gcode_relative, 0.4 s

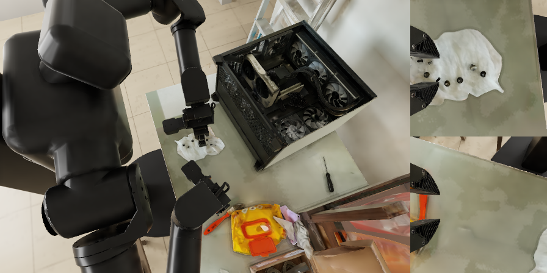R 203 -250 101, 0 0 -100, 94 34 0, 35. L 253 20 58, 1 1 -100, 11 99 1, 35. Camera 154 -323 952, 12 36 -92, 94 -33 0

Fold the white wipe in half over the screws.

T1 G91 G1 X0.0 Y0.0 Z0.0 A0.0 B0.0 C0.0 S35.5
T2 G91 G1 X-3.4 Y-48.4 Z-9.9 A-0.3 B0.5 C5.1 S36.2
